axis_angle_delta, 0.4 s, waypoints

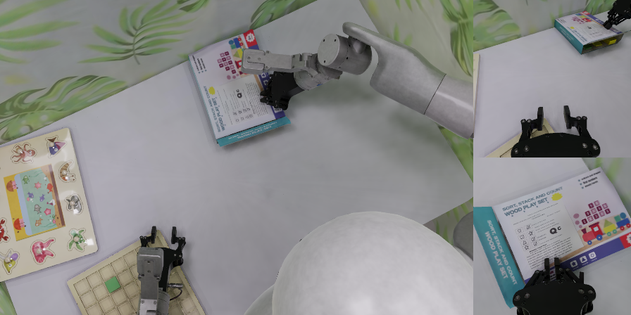R 472 -155 51, 25 45 -86, 89 -45 2, 8. L 292 175 54, 79 -41 -45, -46 -89 0, 34. Camera 120 92 1124, 23 -11 -97, -44 -90 0

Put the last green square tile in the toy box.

right position: -0.7 0.0 -0.8; rotation: -0.29 0.92 0.27 1.2; gripper: 1.0
left position: -3.0 8.2 -0.7; rotation: 0.01 0.03 1.00 16.4; gripper: 3.5
